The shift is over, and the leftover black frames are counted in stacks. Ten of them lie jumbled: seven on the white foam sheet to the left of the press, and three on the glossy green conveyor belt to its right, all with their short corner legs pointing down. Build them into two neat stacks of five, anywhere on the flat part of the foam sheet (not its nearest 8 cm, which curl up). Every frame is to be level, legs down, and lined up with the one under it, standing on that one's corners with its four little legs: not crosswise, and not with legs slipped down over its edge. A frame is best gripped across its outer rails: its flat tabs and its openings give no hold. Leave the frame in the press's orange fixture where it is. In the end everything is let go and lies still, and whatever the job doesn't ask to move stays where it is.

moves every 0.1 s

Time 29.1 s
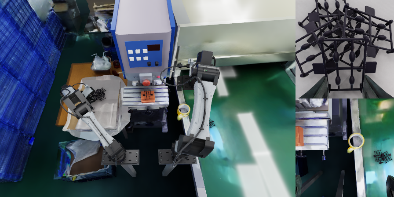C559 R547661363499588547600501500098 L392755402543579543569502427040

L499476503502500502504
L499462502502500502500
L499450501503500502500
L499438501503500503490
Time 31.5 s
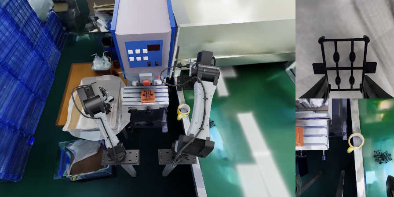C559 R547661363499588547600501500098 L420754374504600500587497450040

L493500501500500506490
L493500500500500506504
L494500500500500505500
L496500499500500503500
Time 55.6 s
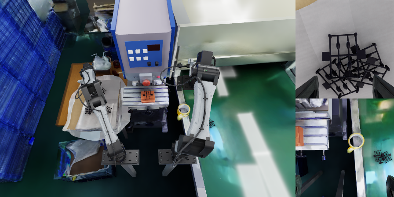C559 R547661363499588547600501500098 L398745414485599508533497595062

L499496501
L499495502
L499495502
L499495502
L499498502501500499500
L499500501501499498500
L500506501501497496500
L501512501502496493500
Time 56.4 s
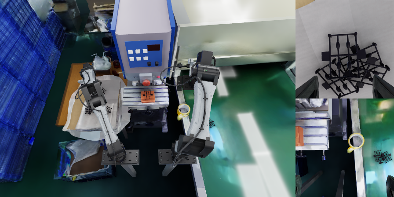C559 R547661363499588547600501500098 L398745414486599508532497595062

L502517501502496492500
L501523499501496493500
L499525499500497494500
L500526498499498495500
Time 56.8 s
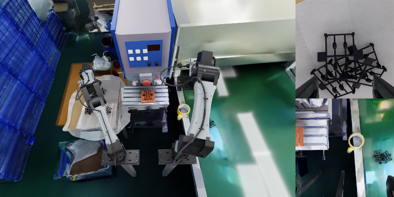C559 R547661363499588547600501500098 L399747415490599510530493595062

L501523497498498496500
L501517498499499497500
L500514499
L500513499
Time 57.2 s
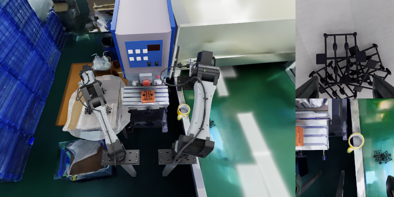C559 R547661363499588547600501500098 L399748415490599510530493595062

L500513498499499497500
L501513498499499497500
L500512498
L499509498
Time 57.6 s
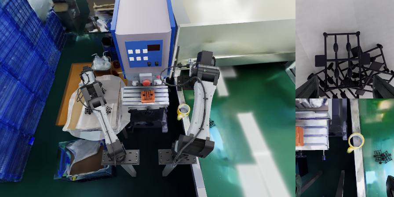C559 R547661363499588547600501500098 L399752414493599509529494595062

L499503500
L499498502
L500497502
hold
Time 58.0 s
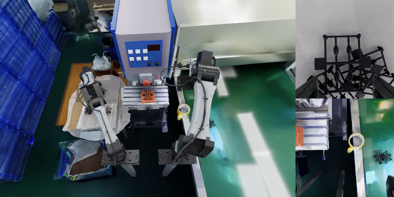C559 R547661363499588547600501500098 L398752415493599509529493596062

hold
hold
L501500499499500500471
L501500499499500500471
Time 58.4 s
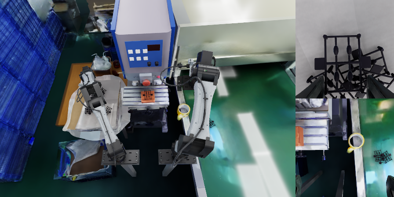C559 R547661363499588547600501500098 L398752415493599509529493596045

L501500499499500500485
L501500499499500500493
L501500499499500500493
L501500499500500500493
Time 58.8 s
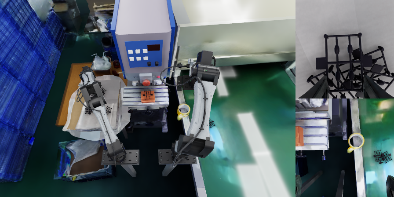C559 R547661363499588547600501500098 L399752414493599509528493596041

hold
hold
L499495502501500501490
L498488504502500502490
L498475503503500502490
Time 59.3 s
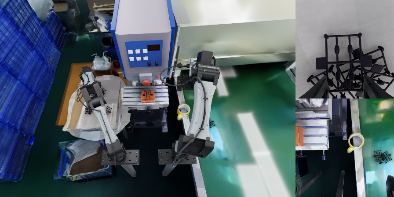C559 R547661363499588547600501500098 L399752414493599509528493596040

L498462502504500502490
L498452501504500503490
L499443501505500503490
L498451496505499503490
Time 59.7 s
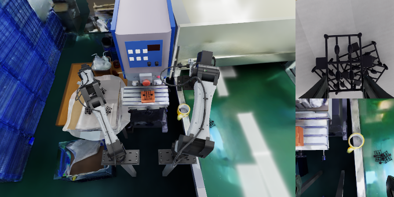C559 R547661363499588547600501500098 L399746414493599510528493596040

L497464489504498503490
L496481476502493508490
L492489470503488513490
L485491462504480521490
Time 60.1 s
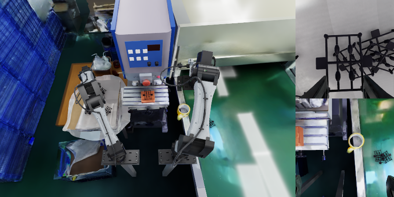C559 R547661363499588547600501500098 L401743403489599505523498597040

L478486462507475528490
L474484465508473531490
L472483468508472532490
L474484475507476529490
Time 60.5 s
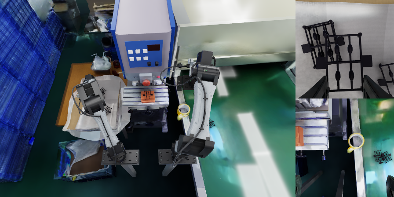C559 R547661363499588547600501500098 L398745387466594498499502600040

L478485478505480526490
L482487484505486519490
L485489489505491514490
L488497496504495510490
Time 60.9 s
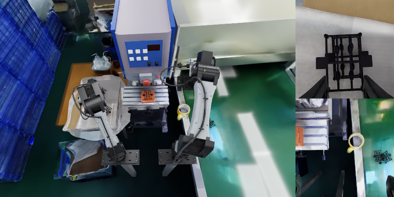C559 R547661363499588547600501500098 L395748380454589493486501599040

L490505500503497507490
L492503503502498506490
L494503500501499505490
L496503497499499504490
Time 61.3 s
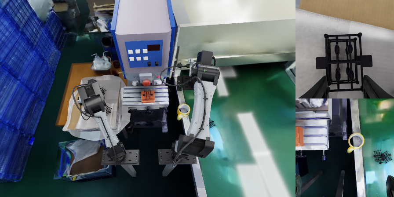C559 R547661363499588547600501500098 L394748382452587495484497599040

L496501496499499503490
L496501496498499503490
L497501495498500503490
L498501496
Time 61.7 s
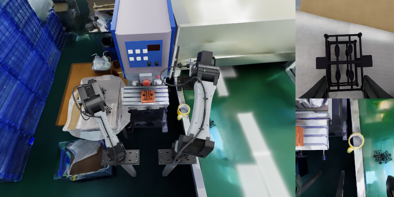C559 R547661363499588547600501500098 L393748381450587495484497599040

L498501497
L499500498
hold
hold
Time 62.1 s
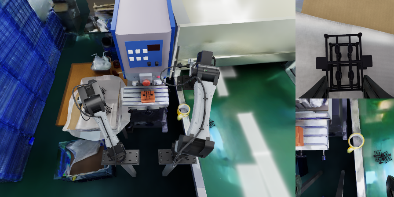C559 R547661363499588547600501500098 L393749381449586494483497599040

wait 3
L501501501
L502502501
L503505502
L504508502499501501490
L504509502
L504507502
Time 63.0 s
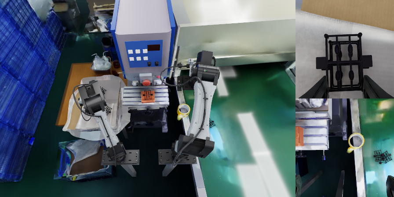C559 R547661363499588547600501500098 L394751381449586493484498599040

L503504502
L501501502500500501504
L501501501500500500490
L502501501500500500493
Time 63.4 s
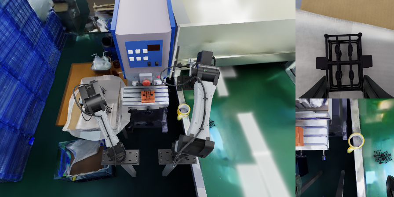C559 R547661363499588547600501500098 L394751381448585494484498599040

L502501501500500500493
L502501501500500500493
hold
hold
